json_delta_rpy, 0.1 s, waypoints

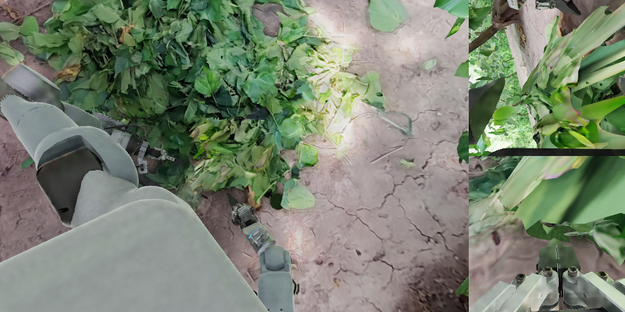R 192 144 108, 6 92 -39, 100 -6 0, 0. L 127 316 222, 55 -78 -31, -6 33 -94, 100. Camera 123 20 1287, 15 19 -97, 79 -61 0

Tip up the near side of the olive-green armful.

{"right": {"position": {"x": -5.3, "y": 34.1, "z": -6.8}, "rotation": {"roll": 1.5, "pitch": 0.0, "yaw": 1.5}, "grip": 0.01}, "left": {"position": {"x": -0.5, "y": 0.4, "z": 0.0}, "grip": 0.99}}
